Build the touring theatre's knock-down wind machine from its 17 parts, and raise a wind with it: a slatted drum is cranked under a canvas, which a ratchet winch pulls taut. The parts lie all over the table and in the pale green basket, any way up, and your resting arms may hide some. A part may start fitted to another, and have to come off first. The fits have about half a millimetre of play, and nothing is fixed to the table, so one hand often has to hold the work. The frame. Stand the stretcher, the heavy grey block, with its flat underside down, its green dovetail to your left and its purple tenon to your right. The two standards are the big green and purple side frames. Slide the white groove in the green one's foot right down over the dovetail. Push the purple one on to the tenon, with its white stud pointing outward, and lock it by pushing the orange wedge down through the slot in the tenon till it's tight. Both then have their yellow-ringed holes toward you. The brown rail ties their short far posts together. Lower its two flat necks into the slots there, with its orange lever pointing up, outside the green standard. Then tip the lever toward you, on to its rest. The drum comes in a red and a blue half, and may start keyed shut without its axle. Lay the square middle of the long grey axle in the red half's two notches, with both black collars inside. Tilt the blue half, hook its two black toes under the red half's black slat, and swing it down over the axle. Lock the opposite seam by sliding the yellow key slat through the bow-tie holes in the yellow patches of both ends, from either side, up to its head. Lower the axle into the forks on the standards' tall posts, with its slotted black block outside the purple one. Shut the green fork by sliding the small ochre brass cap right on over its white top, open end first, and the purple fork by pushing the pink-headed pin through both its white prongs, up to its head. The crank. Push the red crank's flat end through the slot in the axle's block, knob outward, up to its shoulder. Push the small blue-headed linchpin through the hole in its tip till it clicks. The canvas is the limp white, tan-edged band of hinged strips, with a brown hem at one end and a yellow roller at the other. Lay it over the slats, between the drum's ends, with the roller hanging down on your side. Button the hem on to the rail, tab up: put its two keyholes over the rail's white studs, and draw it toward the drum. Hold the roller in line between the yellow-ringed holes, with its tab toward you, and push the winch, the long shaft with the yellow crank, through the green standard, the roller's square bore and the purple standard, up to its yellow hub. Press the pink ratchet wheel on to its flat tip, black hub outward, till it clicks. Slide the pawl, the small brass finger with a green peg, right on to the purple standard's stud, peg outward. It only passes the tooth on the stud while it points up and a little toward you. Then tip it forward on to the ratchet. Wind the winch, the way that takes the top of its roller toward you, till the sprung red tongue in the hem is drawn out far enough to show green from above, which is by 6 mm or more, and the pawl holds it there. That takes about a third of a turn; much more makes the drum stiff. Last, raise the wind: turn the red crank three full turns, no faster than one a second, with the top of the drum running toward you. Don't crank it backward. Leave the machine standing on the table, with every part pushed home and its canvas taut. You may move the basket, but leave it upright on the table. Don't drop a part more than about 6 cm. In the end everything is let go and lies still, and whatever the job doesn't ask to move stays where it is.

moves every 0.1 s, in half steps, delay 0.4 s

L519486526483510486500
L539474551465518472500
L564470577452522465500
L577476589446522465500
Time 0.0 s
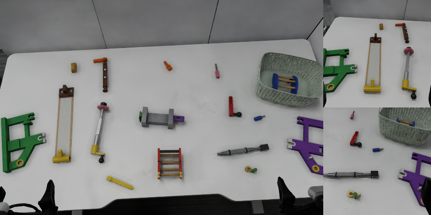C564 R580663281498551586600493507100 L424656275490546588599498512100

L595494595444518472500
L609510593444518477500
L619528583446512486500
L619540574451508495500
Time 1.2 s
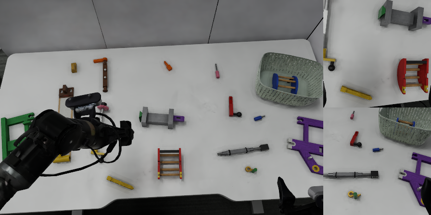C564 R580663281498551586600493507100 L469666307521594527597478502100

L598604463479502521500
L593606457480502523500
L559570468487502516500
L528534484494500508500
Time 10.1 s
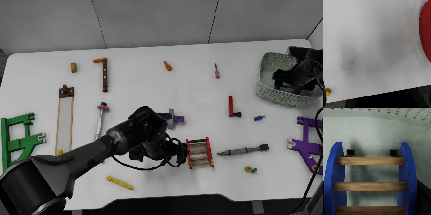C564 R608706368507596526598499480072 L495693301515599492598484485100

R412388499518498500490 L461454515537526457500
R397414494515498503490 L459454517543524461500
R378456487511496504490 L457454521549520465500
R364488480507494505490 L454456521555518469500
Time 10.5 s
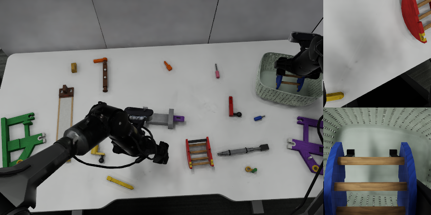C564 R602690368507595530598498482072 L488687301535593492588465468100

R359506471505494506490 L451458523559512476500
R359508468508494506490 L447460524562508481500
R364508461508494506490 L441464524565504489500
R366508457508494506490 L437468525567502495500
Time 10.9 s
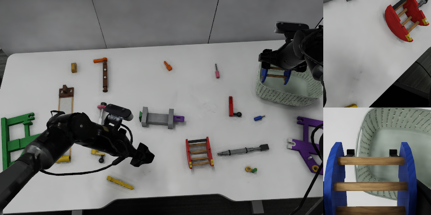C564 R581679365506594534599498486072 L480680304556583508571457445100

R381530460507494505490 L433472523569498504500
R396550465505494506490 L429474522569494509500
R418580475501496504490 L449482515549494508500
R432604482495496504490 L474488509525494505500
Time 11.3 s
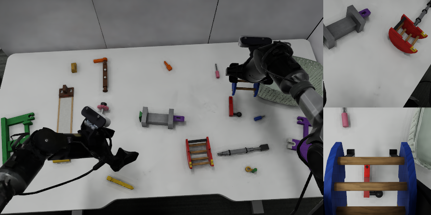C564 R561683358504594533600499491072 L472675307563572529565471430100

R447612485494496502490 L490494506510494499500
R457606487495498504490 L493496504504494499500
R469580498 L494498502
R477558504504500505490 L494498502
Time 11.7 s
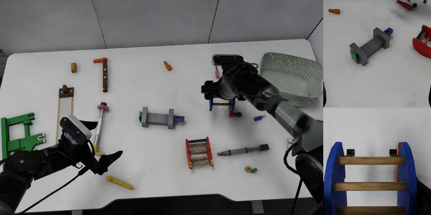C564 R545694350503595532600498495072 L463671309560562551566497425100

R485536510505500506490 L497498503
R488522510505500506490
R489510512504500505490
R494508508
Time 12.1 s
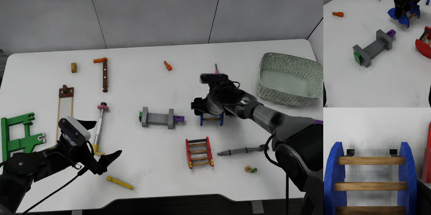C564 R540711346504596527600497496072 L463671310560560553567499426100

R494508505
R494508505
R494508505
R494508505
